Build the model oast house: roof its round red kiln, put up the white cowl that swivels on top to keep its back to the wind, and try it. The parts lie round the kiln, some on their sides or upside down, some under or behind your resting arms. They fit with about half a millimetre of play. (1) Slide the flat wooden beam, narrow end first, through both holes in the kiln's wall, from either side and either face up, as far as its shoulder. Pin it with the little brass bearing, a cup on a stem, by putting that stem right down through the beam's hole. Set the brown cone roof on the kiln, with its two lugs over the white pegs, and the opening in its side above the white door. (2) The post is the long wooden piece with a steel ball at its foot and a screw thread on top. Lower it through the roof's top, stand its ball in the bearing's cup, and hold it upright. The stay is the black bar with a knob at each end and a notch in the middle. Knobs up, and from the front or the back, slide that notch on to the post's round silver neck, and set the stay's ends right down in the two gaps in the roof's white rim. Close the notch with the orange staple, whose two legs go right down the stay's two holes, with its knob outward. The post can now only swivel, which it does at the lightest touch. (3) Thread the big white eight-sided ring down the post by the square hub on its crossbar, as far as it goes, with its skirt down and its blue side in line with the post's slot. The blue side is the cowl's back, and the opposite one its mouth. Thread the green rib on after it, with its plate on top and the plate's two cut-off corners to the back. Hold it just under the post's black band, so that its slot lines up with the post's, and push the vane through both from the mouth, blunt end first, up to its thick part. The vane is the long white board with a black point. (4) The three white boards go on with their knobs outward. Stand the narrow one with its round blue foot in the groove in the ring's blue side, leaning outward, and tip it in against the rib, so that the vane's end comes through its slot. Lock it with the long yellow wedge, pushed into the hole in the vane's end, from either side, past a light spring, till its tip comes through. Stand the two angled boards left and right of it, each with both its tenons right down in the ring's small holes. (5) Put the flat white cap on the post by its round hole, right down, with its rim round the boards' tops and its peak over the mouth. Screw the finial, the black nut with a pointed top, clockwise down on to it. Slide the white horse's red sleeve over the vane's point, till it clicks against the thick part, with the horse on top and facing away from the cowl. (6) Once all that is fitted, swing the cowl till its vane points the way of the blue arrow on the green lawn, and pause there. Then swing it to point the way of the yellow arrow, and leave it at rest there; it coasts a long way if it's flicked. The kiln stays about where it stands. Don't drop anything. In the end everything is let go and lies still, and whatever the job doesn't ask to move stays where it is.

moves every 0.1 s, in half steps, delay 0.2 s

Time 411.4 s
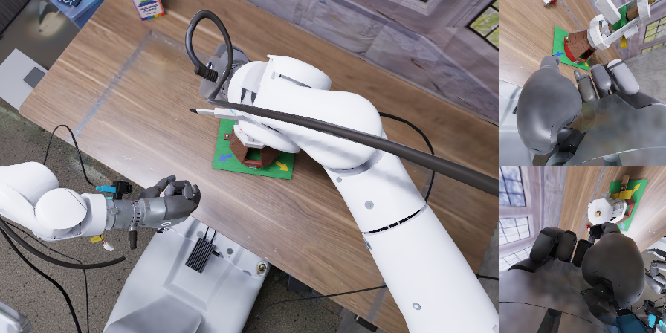C577 R496639314538589524568490427024e545584211 L458689282520565573592513463042e340648272

R523554524514478503490 L469492528465494500500
R513560513507486504490 L467496525463494502500e487484495
R503538505503492503490 L468498523463494502500e497502495
R498514500 L473498520462492497500
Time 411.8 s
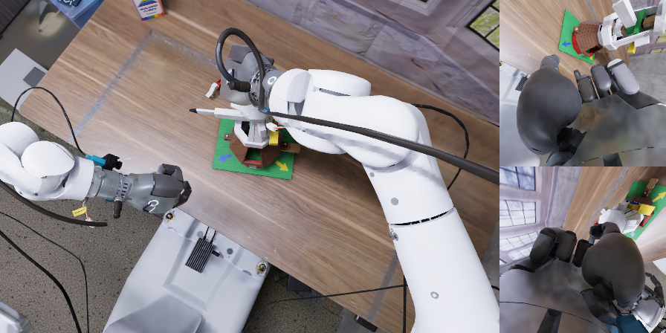C577 R502647320532586540580498439024e548591211 L452687286518582554593504462042e335639273

L473498518462492497500
L469502519461492499500
L471500520463490500500
L471502518463490500500
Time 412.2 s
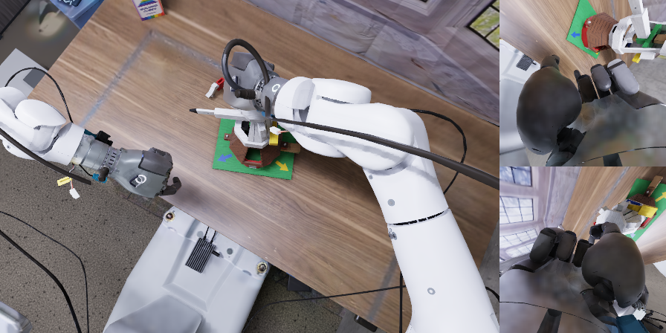C577 R502649320531586540580499440024e548594211 L447687288519594529594492466042e334638272

L472502516462488497496e505504503
L474504516462488497500e504506501
L474504515462486497500
L475504513462486497500
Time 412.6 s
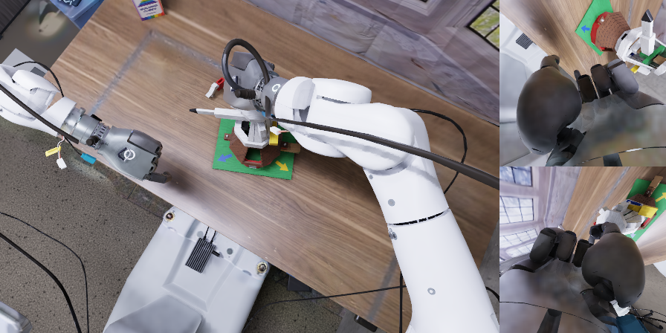C577 R502649320531586541580499440024e548594211 L441686290519598505596482476041e335637273

L472504514464486498500
L475506513464484498500
L475506513464484498500
L473506510464484498500
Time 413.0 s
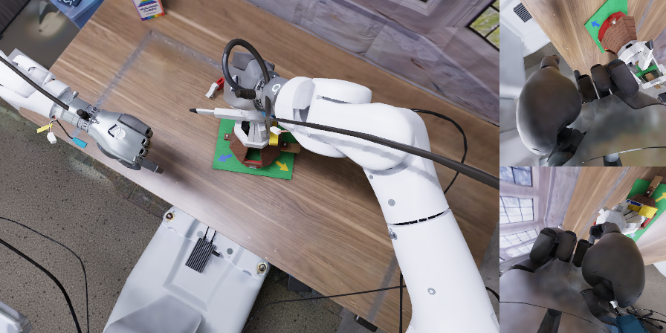C577 R502649320531586541580499440024e548594211 L437685292523595481596475492041e335637274

L475506513464482498500
L475508511464482498500
L475510511466482498500
L475510509466482498500
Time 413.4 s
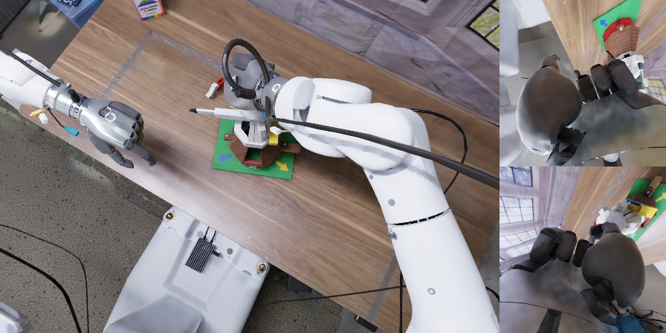C577 R502649320531586541580499440024e548594211 L433684294530587460595471510041e335637274

L477510509466480498500
L477512509465480500500
L476512507465480500500e490512481
L476514505465480500500e487514478
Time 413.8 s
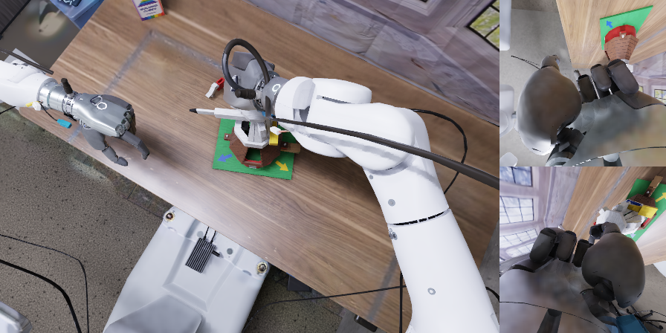C577 R502649320531586541580499440024e548594211 L429684297540574445591473530041e334638273

L481514504465478500495
L483514504467478501495
L483512502467478503500
L484510500465478502500
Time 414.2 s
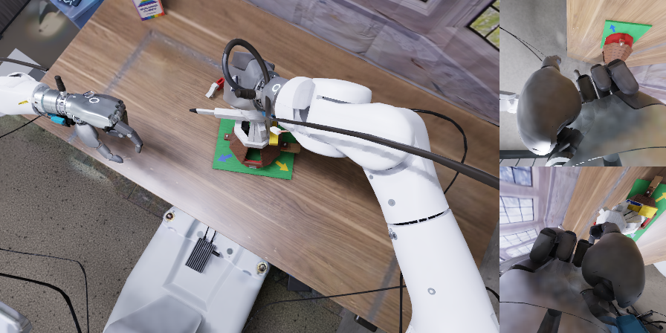C577 R502649320531586541580499440024e548594211 L426684299550559437585480549036e332638269

L485512501465478502500e478496470
L488514499467478503500e478496470
L488510497467478501500
L489506502467478501500
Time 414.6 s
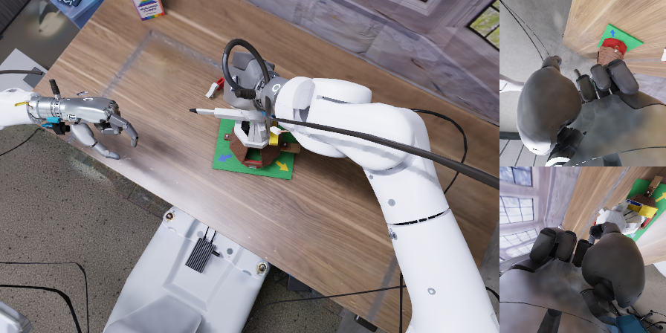C577 R502649320531586541580499440024e548594211 L424684301561543434575494566036e328635265

L492508500467478503500
L494510499466478504500
L497508497466478504500
L497506495467478503500
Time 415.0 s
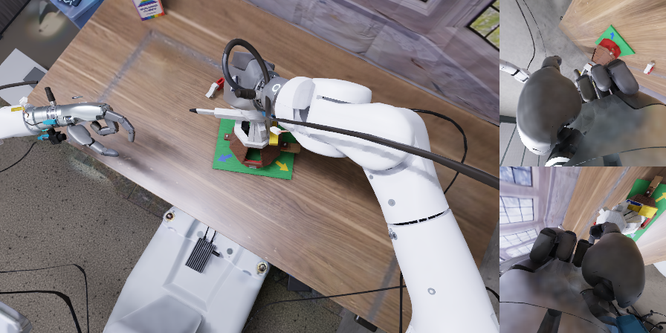C577 R502649320531586541580499440024e548594211 L423683304573528438563510577036e324631261

L500502498465478502500
L502502500464478504500
L506502499464478504495e474486451
L508500502464478504495e469500437
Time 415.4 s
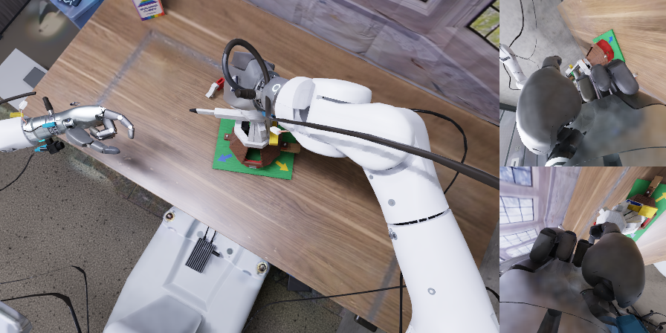C577 R502649320531586541580499440024e548594211 L423684305582516445550529582036e320628253

L509494506467478503500
L512490509469478503500
L517492508468480505500e479508448
L517492506466480504500e483510451
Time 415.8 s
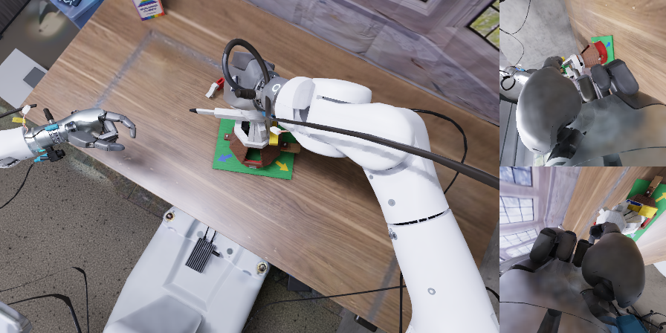C577 R502649320531586541580499440024e548594211 L426685307590506457533553578031e315627243

L522486511467480503500
L528486511469482503500
L531492507468484505500
L534494506466486506500e501506502
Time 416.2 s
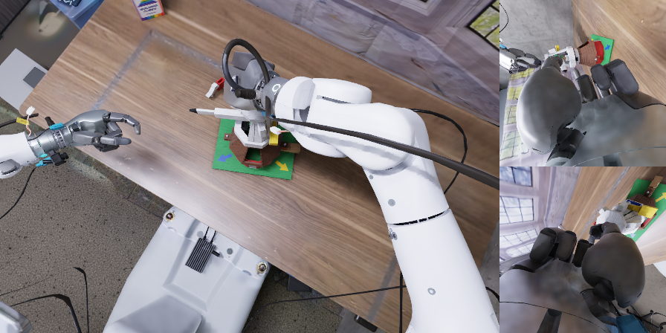C577 R502649320531586541580499440024e548594211 L429683310595500469522570568031e313627239

L541494508466488506500e507510516
L546486513466490504500
L555488513466492504500
L558492514468492507500
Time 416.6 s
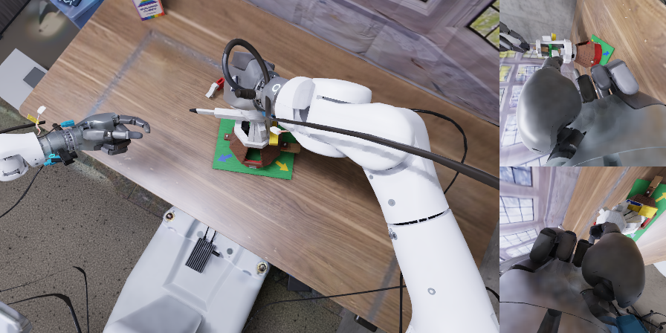C577 R502649320531586541580499440024e548594211 L436683312598497480512587548031e314626242

L567494513466494506500e536482576
L571496514466496506500e545486582
L544496512483500504500
L546496513489502502500
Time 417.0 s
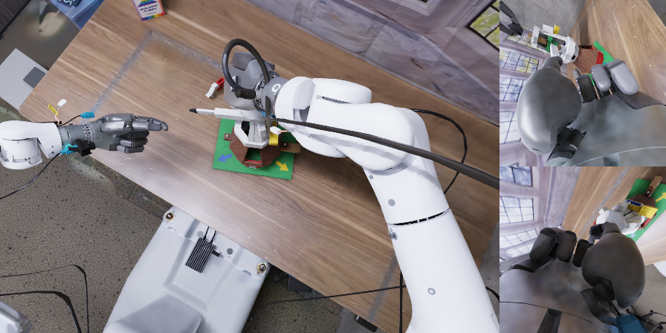C577 R502649320531586541580499440024e548594211 L449682314599496487507597524031e320624254

L561502512479500501500
L575496511477500501500e544602549
L570490510482500500500e543608537
L580482502482504496500e555608537
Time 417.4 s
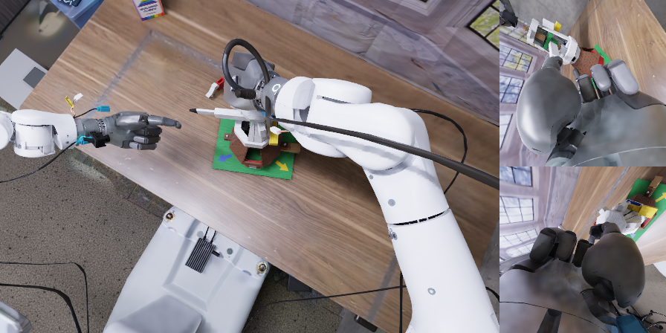C577 R502649320531586541580499440024e548594211 L455683317599498489504599516031e326628263

L571478502487504495500
L548488507490502498500
L536494504494502499500
L528498502494500499500
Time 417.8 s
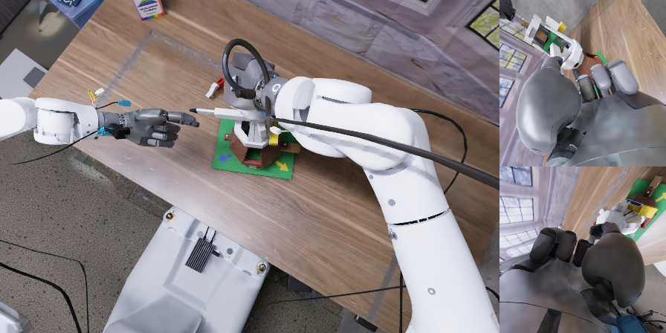C577 R502649320531586541580499440024e548594211 L467681318599496488505600505030e333643268

L522498501
L518500500496502499500
L516500500494502499500
L516502502
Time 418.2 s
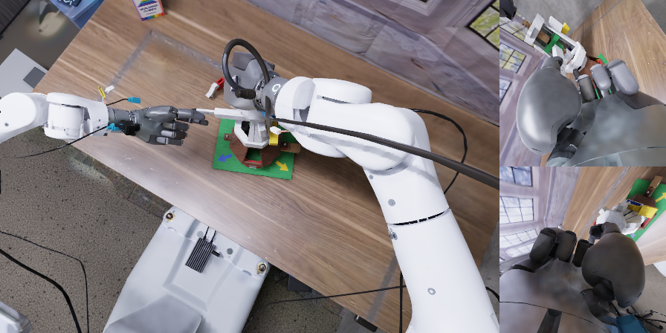C577 R502649320531586541580499440024e548594211 L471681319599495488506600503030e337647271

L516502500496500501500
L511500498
L507500497
hold
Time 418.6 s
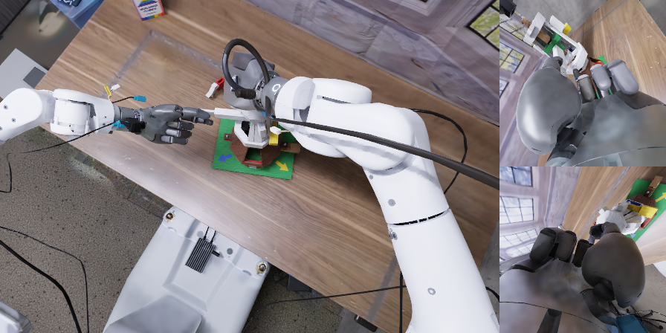C577 R502649320531586541580499440024e548594211 L474681319599495488505600500030e340648272

L501502496
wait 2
R498506500498502500490
R498512500
R496512501498502501490
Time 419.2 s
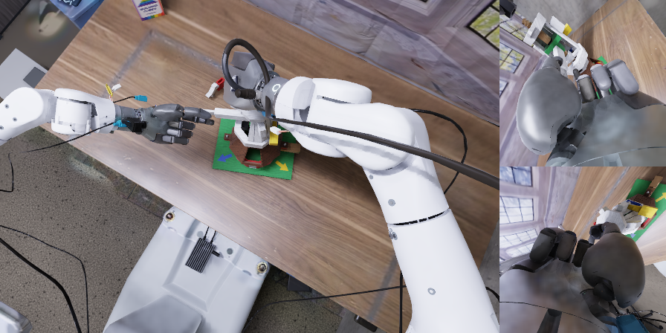C577 R502649320531586540580499440024e548594211 L474681319599495488505600500030e340648272

R494516499
R496516499
R498516500
R496510499
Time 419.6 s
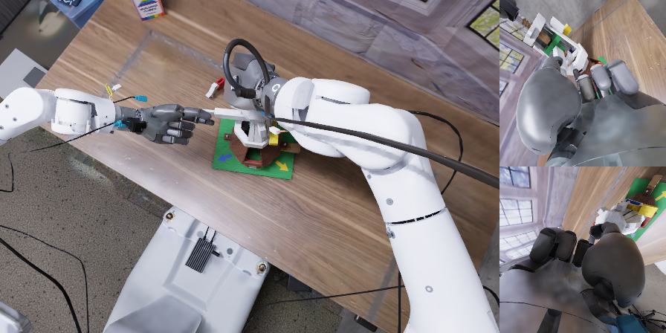C577 R502651321531587539579499439024e548594211 L474681319599495488505600500030e340648272

R496504499
R497502497
R497502497
hold
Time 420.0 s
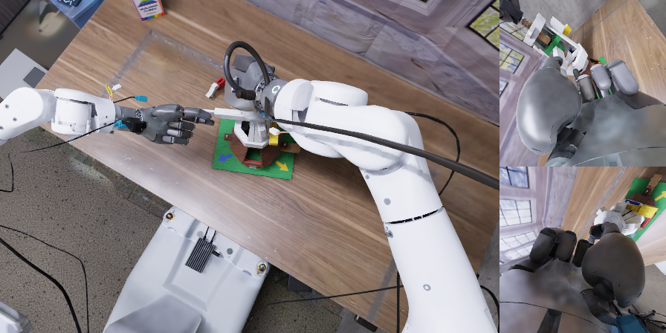C577 R502652321531587539579499439024e548595211 L474681319599495488505600500030e340648272

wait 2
R500504500
R500506500
R500508500
R500508500
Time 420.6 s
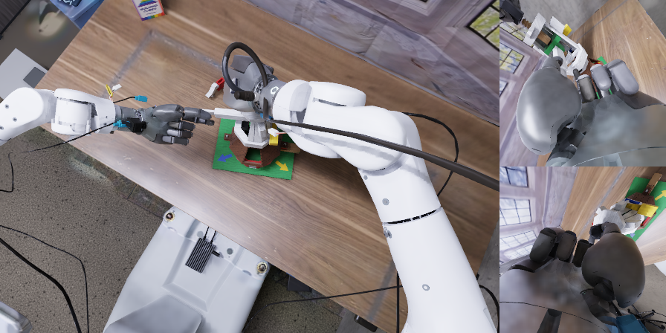C577 R501653320531587539579499439024e548595211 L474681319599495488505600500030e340648272

R500510500
R500510500
R500510498
R500508498
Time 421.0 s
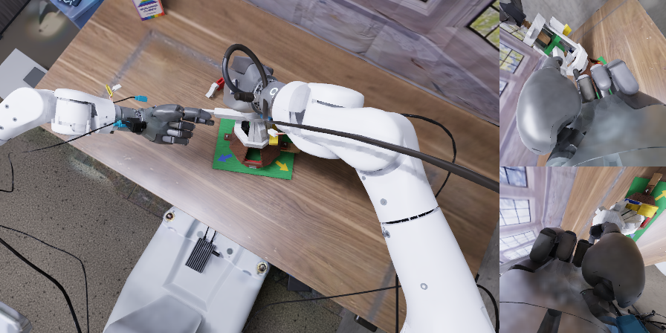C577 R501654321531587539579499439024e549596211 L474681319599495488505600499030e340648272

R500506498
R500506500
R500504500
hold
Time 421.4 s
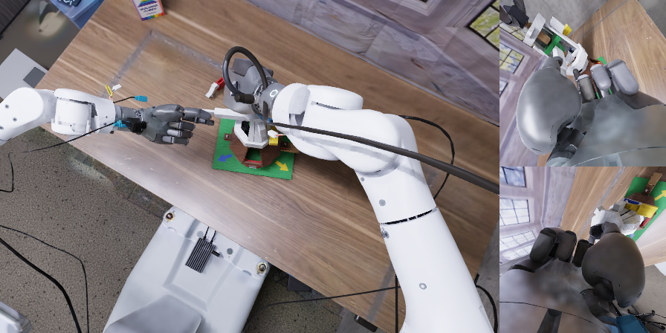C577 R501655320531587539579499439024e549596211 L474681319599495488505600499030e340648272

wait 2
L505500503500500500507
L511500507502500500507
L520498511502502499509
L522496513502502499507
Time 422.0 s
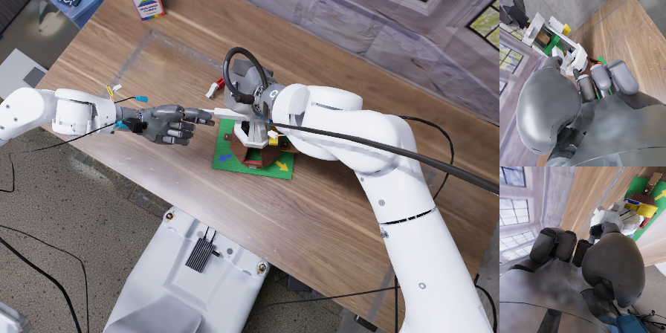C577 R501655320531587539579499439024e549596211 L475681319599495488505600500035e342649273

L518494512
L514494511
L514496509
L514496509
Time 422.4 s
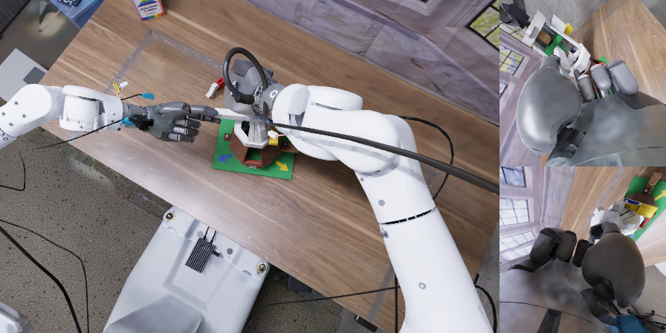C577 R501655320531587539579499439024e549596211 L478681321599495487505600500039e345650275

L511496507e504490511
L510498509e503488513
L512498511
L508496508
